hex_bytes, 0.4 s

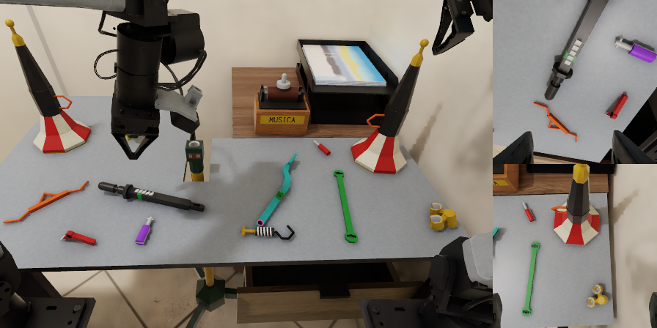R 336 147 441, 0 87 49, 100 -2 2, 98. L -186 314 410, -26 96 2, 25 9 -96, 53. Camera 465, 2 66 75, 100 -3 0

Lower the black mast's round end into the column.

800800800800800800000A458E091483D6E2B45797
